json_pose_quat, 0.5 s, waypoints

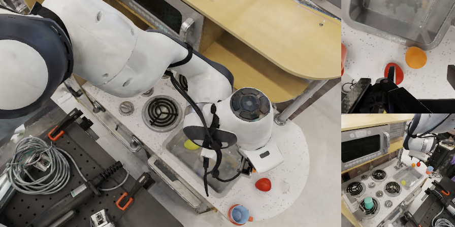R 615 -278 165, 12 -22 -97, 91 41 2, 70. Camera 332 -240 960, 26 26 -93, 70 -71 0
{"arm": {"position": [0.615, -0.278, 0.165], "rotation": [0.111, 0.538, 0.833, -0.060], "gripper": 0.070}}

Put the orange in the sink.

{"arm": {"position": [0.627, -0.298, 0.147], "rotation": [0.126, 0.550, 0.822, -0.084]}}
